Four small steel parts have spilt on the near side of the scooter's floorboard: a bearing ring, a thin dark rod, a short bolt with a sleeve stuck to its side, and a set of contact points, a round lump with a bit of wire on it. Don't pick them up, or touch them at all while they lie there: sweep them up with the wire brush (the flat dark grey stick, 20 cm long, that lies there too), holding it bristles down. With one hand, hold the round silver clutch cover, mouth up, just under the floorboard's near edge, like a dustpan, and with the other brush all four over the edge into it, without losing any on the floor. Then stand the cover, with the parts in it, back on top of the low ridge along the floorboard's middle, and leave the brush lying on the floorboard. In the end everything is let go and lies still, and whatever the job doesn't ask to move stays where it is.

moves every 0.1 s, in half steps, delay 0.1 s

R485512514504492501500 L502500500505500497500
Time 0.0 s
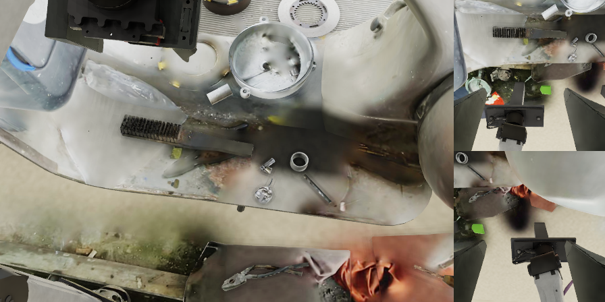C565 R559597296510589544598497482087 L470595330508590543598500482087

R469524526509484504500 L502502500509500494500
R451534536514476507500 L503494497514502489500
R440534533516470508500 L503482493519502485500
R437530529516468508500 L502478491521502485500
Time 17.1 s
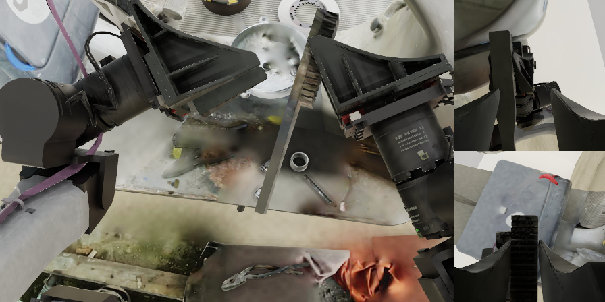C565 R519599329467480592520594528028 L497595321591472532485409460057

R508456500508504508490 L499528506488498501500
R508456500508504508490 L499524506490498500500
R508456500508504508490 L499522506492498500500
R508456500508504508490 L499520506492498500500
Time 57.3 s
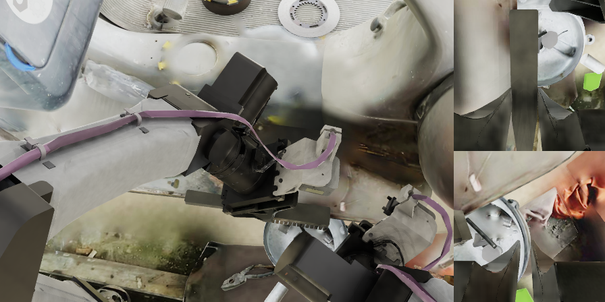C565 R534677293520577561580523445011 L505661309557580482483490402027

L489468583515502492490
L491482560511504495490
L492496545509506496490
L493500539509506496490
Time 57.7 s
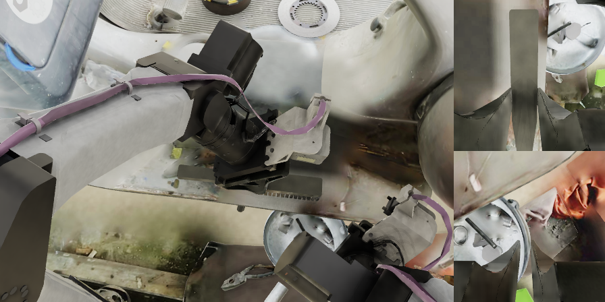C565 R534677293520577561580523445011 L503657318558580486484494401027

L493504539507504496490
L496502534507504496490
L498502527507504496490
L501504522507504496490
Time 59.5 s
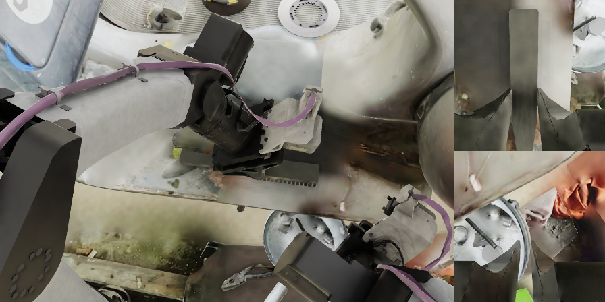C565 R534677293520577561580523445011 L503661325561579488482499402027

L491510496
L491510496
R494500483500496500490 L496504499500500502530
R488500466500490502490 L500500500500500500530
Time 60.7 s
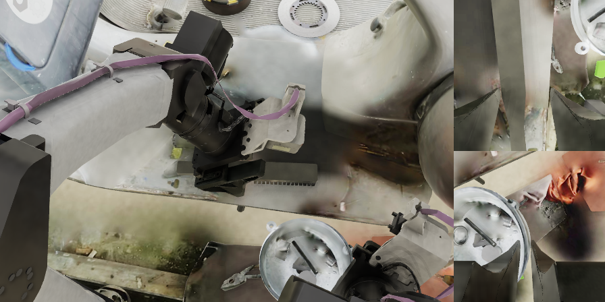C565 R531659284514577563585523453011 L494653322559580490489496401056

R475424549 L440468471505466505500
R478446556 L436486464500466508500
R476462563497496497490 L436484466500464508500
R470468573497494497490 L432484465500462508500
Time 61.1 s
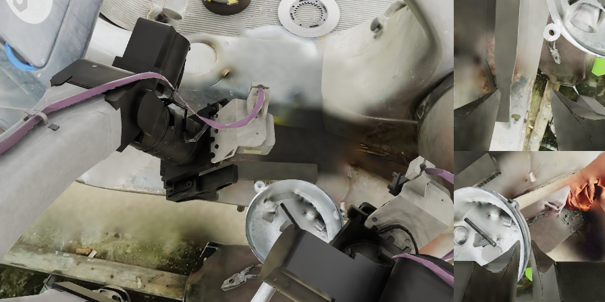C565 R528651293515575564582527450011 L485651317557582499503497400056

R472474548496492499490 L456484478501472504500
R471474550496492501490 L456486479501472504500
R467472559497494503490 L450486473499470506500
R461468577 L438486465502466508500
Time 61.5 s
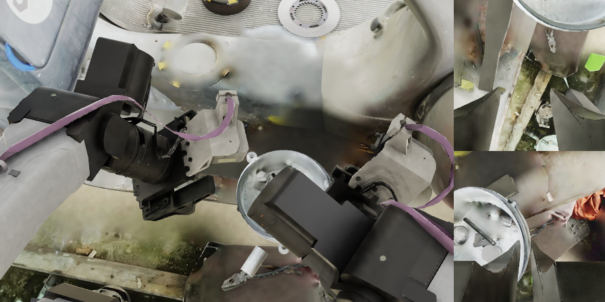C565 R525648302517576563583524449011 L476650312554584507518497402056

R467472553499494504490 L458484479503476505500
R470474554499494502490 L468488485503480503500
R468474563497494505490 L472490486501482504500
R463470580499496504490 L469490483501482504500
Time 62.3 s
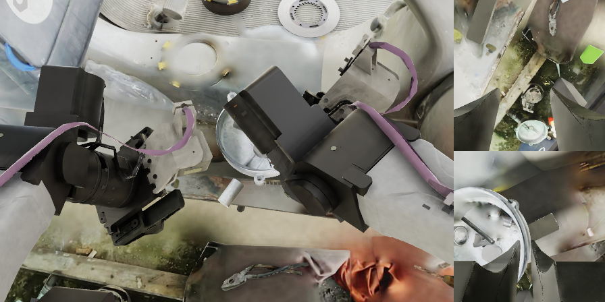C565 R518644325519576562581523447011 L465649306548586516535497406056

R473480560499496506490 L500490498
R475480561499496506490 L500490498
R475480569499496506490 L500490498
R473482586499498506490 L500490498
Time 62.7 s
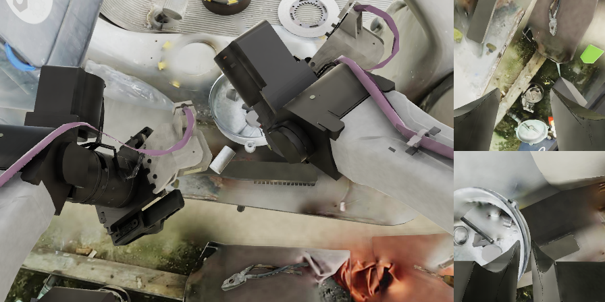C565 R516643334520576562581523446011 L465649306548586516535497406056

R479486560499496504490 L500490498
R479486558499496504490 L500490498
R478484565499496504490 L500490500
R477484575499496504490 L500492502
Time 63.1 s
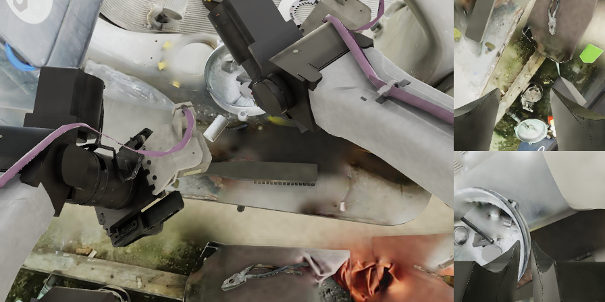C565 R513643347521576562580523444011 L465649306548586516535498406056

R484488553497496505490 L500494502
R487498540497496505490 L502496501
R485504532497494505490 L502496501
R484502528497494505490 L500496502
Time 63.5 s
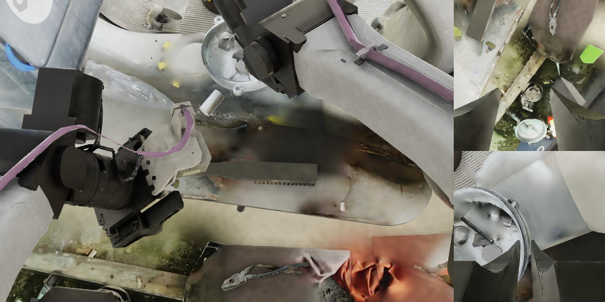C565 R513644354523576561579522443011 L465649306548586516536498407056

R486508520499494504490 L500496502
R485506514499494506490 L500496502
R486506511499496506490 L502496501
R489508507499496504490 L502496501
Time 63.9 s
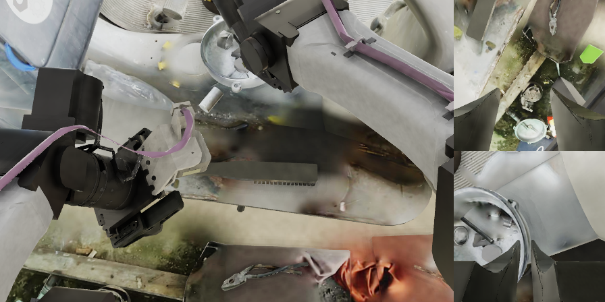C565 R512646357523576561580521443011 L465649306548586516536498407056

R491510506499496504490 L502496501
R493512506499496504490 L500496502
R494518501497496503490 L500496502
R497526497494496501490 L500496502
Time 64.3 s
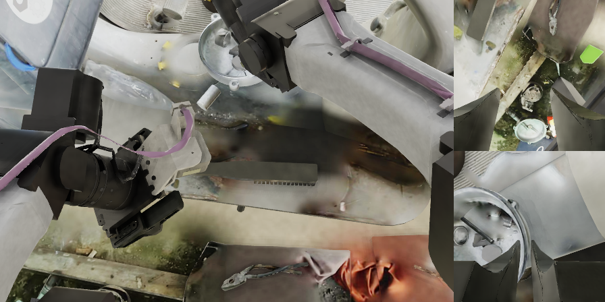C565 R511647358522575562579523444011 L465649305548586517536498407056

R499526494494496501490 L500496502
R499520494494496501490 L502496501
R499514494494496501490 L503496503
R499514494494496501490 L501496504
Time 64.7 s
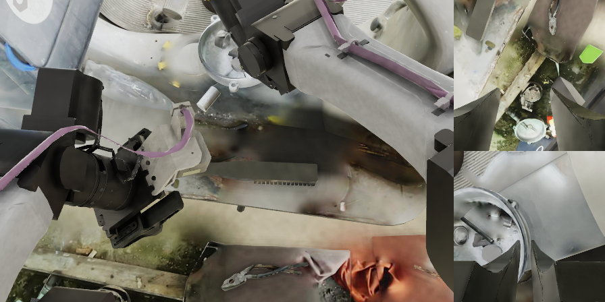C565 R511648358522575562579523444011 L465649305548586516536498407056

R499514494494496501490 L501496504
R499514494494496501490 L501496504
R499514494494496501490 L501496504
R499514494494496501490 L501496504
R499514494494496501490 L501496504
R499514494494496501490 L501496504
R499512494494496501490 L501496504
R498512492494498501490 L501496504
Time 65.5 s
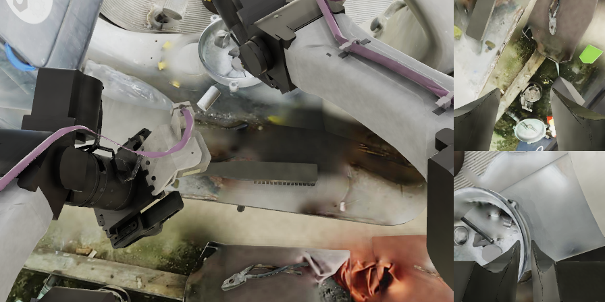C565 R511648359521575562580523444011 L465649305548586516536498407056

R498512492 L501496504
R498512492 L501496504
R498512492 L501496504
R498512492
R498512492
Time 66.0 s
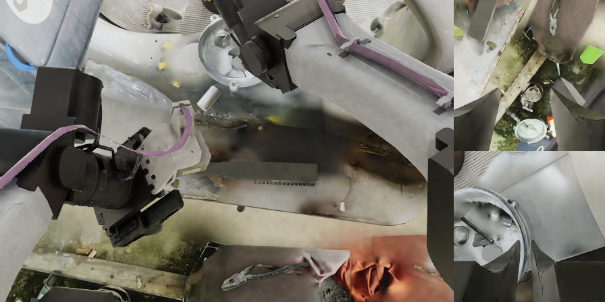C565 R511648359521576562580523444011 L465648306548586517537498407056

R498512492
R498512492
R498512492
R498510492
R498510492
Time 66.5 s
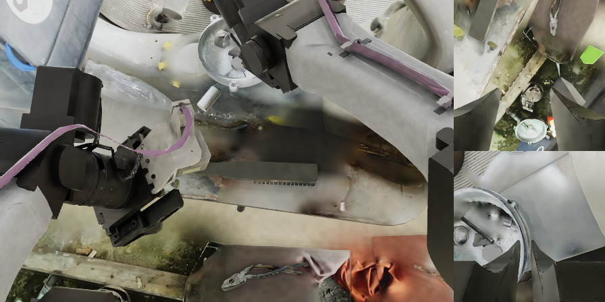C565 R511649359521576562580523444011 L465648306548586517537498407056

R498510492
R498510492
R498510492
R501508494496498499523
R501504494496498499523
R501502496498500499519
R502498501
R502482501
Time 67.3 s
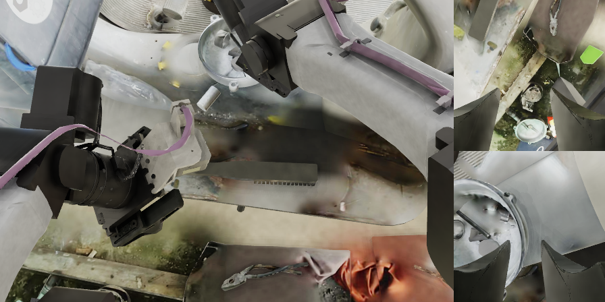C565 R511650357519578559580523445033 L465648306548586517537498407056

R501468498
R498444499505502497500
R492418502510502500500
R485404497516502496500
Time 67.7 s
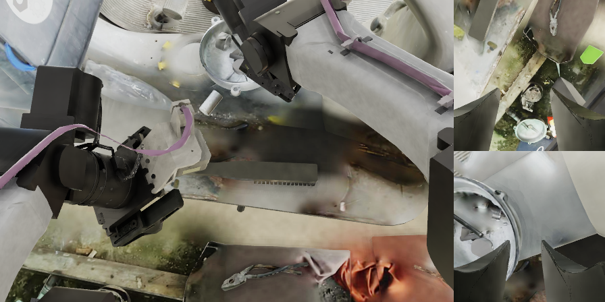C565 R513649354522581554581517443034 L465648306548586517537498407056

R477396489521500493500
R474398484524500490500
R478400485526500490500
R487408499527502494500
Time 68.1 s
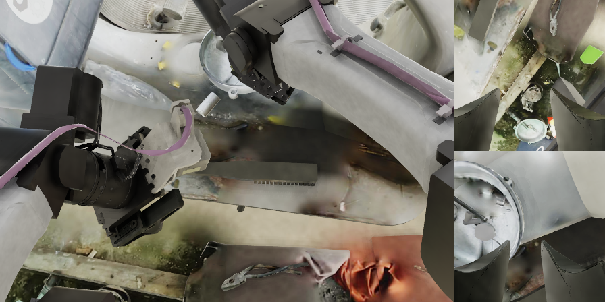C565 R510645350525581554582511444034 L465648306548586517537498407056

R494414512526504498500
R500418516525504500500
R498422517523504503500
R497426515523504503500
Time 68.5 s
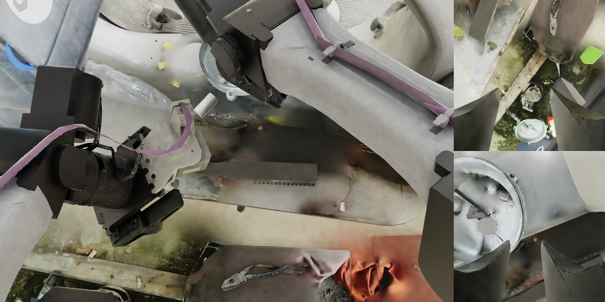C565 R509643348528579555583509445034 L465648306548586517537498407056

R495426515523504503500
R495426515521502503500
R495428514521502503500
R495428514521502503500
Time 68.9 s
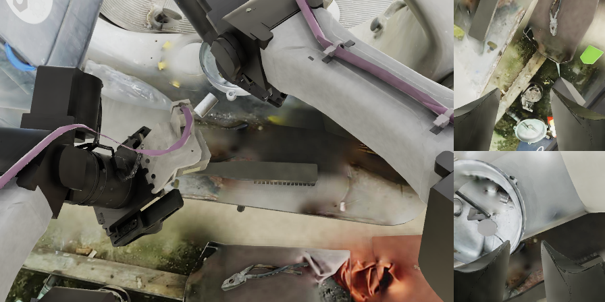C565 R509643349528578555582510444034 L465648306548586517537498407056

R495430514521502503500
R495430514521502503500
R495430514521502503500
R495430514521502503500
R495430514521502503500
R496436511519502504500
R498454509513502503500
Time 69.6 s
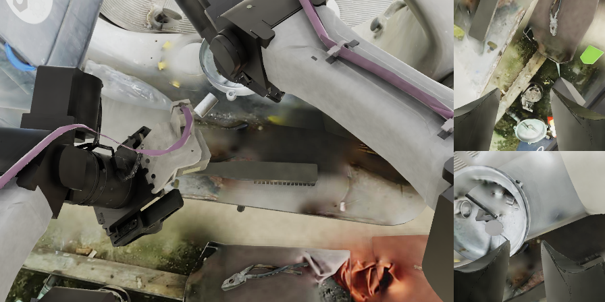C565 R509636350528575560582514445034 L465648306548586517537498407056

R499480504506500501500
hold
hold
hold
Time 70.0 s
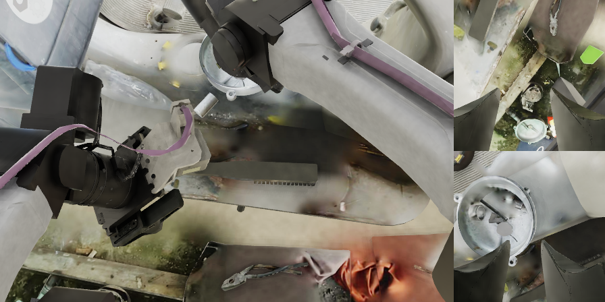C565 R509634350528573562582516445034 L465648306548586517537498407056

hold
hold
hold
hold
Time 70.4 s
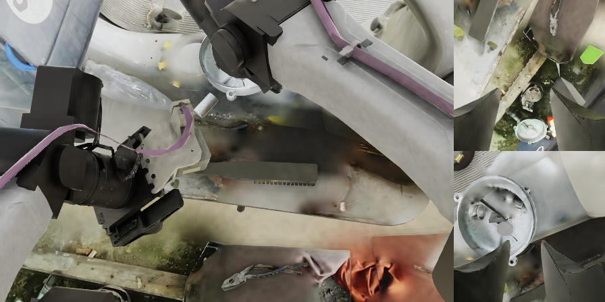C565 R509634350527573562582516445034 L465648306548586517537498407056

hold
hold
R500504500
R502504500
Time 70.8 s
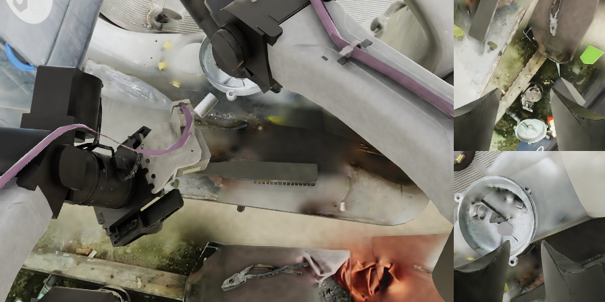C565 R508633350527573563582517445034 L465648306548586517537498407056

R502504500
R502504500
R502504500
R501504498
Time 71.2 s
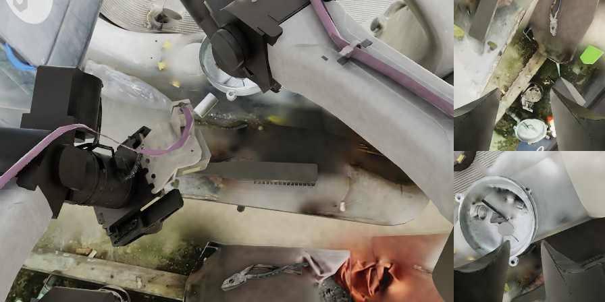C565 R508633350527573563582517445034 L465648306548586517537498407056

R501504498
R502504500
R502504500
done
